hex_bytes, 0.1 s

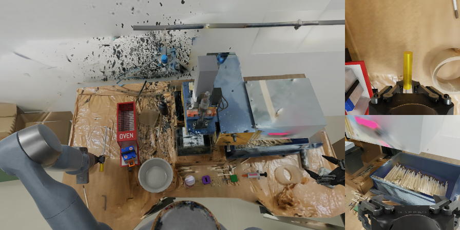R 580 920 275, -45 57 69, 85 3 53, 103. L -350 1143 359, 6 93 35, -100 7 0, 18. Camera 1187, 0 88 47, 100 -1 0

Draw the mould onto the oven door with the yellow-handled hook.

8008008008008008000007FB81081B7E381E7FBFFF
